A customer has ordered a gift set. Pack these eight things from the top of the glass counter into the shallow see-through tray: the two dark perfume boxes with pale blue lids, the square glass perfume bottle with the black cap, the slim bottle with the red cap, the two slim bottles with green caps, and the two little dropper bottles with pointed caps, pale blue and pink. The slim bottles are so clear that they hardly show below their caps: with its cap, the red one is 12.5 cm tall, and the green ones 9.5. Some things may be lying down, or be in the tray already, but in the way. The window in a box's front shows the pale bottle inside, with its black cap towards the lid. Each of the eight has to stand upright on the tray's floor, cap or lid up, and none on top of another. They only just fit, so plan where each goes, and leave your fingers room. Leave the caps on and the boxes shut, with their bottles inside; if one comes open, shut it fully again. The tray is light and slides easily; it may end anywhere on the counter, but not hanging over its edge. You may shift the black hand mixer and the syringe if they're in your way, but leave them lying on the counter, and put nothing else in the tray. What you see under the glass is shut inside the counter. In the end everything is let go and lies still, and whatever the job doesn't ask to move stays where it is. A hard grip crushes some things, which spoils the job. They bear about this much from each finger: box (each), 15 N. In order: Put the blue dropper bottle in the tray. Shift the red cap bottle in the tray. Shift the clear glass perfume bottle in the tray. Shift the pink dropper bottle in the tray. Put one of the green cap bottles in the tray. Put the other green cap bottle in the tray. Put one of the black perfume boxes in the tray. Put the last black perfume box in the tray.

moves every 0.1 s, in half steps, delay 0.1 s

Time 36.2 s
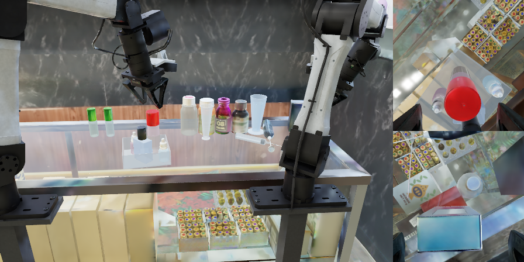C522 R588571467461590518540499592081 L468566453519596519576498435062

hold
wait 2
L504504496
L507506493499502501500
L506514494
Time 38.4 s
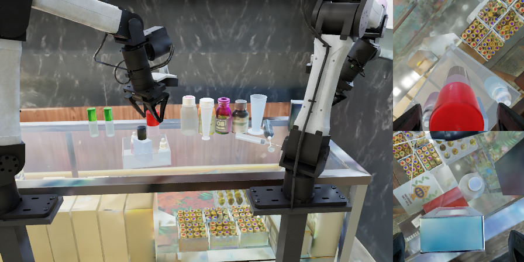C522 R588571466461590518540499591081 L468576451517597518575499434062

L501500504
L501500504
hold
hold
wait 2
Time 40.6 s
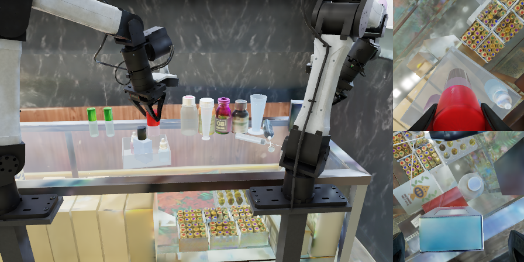C522 R588571467461590518540499591081 L469575452518597519575499434034

L507440516500520500500
L503474508497522503500
L496506499494518506500
L493526493491514506500
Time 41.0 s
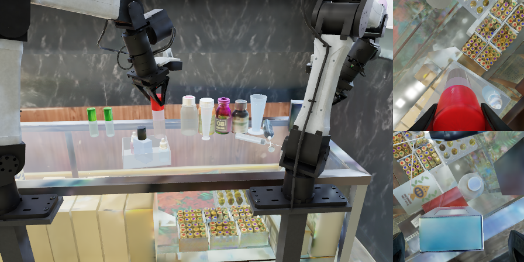C522 R588571467461590518540499591081 L471566455521595522572500430034

L497528492490512504500
L497530492492512503500
L499532493492512503500
L499528493493510501500
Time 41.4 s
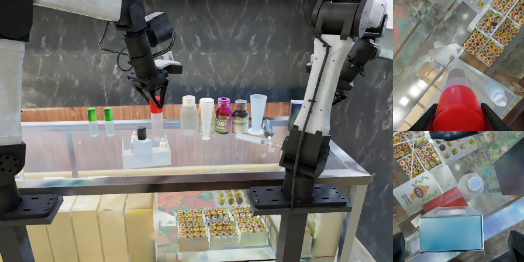C522 R588571467461590518540499591081 L471568455519596520569501428034

L503520497493508499500
L504516499494506497500
L504512499494506497500
L506512497494506497500
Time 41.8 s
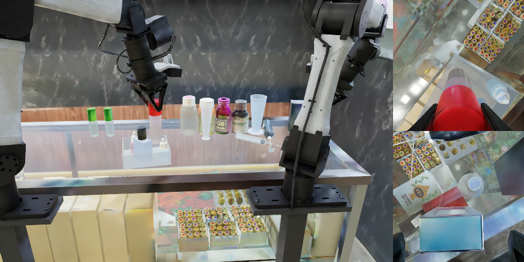C522 R588571467461590518540499591081 L470569454519596519568501427034

L506512497494506497500
L504512499496506499500
L504508499
L503504500
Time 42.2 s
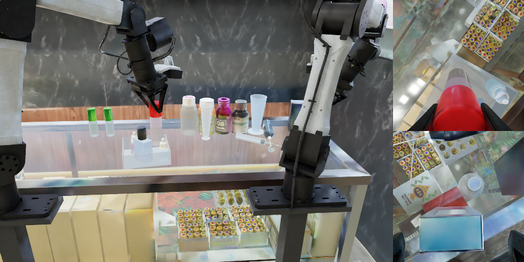C522 R588571467461590518540499591081 L470571454519597517567499426034

hold
hold
hold
hold
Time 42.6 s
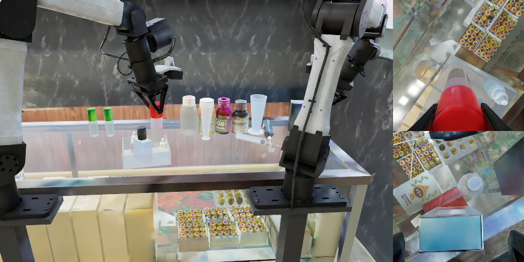C522 R588571467461590518540499591081 L471571454520597516566499425034

hold
L499506501
L499510504500498497500
L499512504
L500510503
L507506507
L511504511
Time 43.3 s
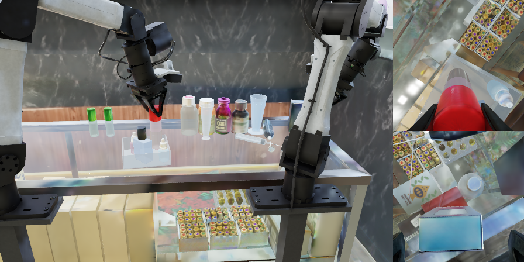C522 R588571467461590518540499591081 L470574454520597516567498425034

L511502514
L510504513
L510500513501500499500
L510494510
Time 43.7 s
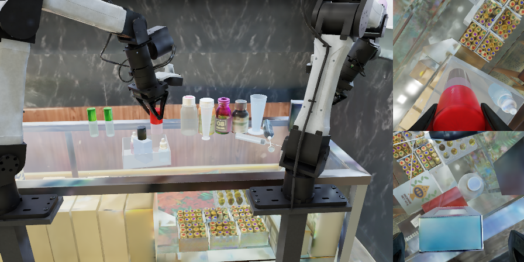C522 R588571467461590518540499591081 L470576455520597515567498426034

L508492509
L508492509
L508492509
L508492509
L508492509
L507492507
L504492504
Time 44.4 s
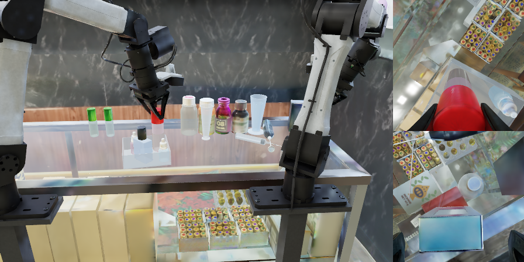C522 R588571467461590518540499591081 L471576456520597515567498426034

L501492501
L501494501
L501494501
L501494501
L500496500
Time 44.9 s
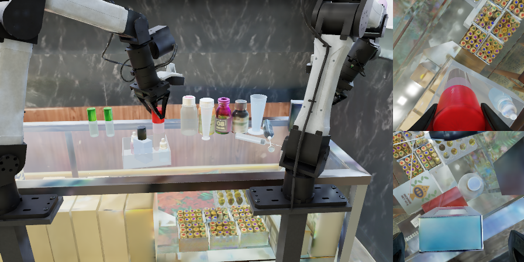C522 R588571467461590518540499591081 L472576456520597516567498425034

hold
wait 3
L499502499
L499502499500500500514
L499502499500500500509
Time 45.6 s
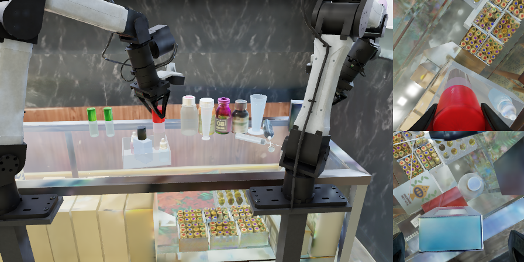C522 R588571467461590518540499591081 L472575456520597516567498425036

hold
hold
L497502497
L497502497
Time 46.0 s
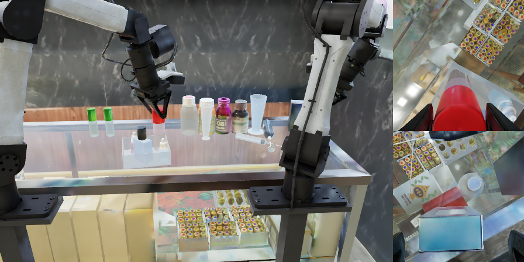C522 R588571467461590518540499591081 L472575457521596516567498425043

L497502497
L497492497
L497482497
L497470497
L497460497
L496446496
L492442491
L475442466496506504500
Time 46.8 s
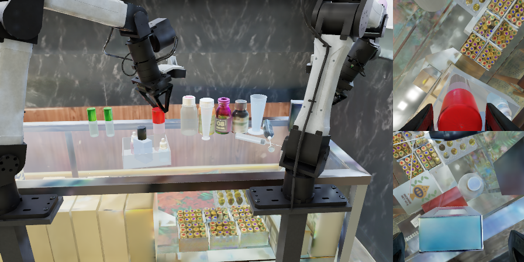C522 R588571467461590518540499591081 L473570458523596519567498425043

L458444440496512507500
L452452429496514507500
L444470415494518506507
L442494408493520507507
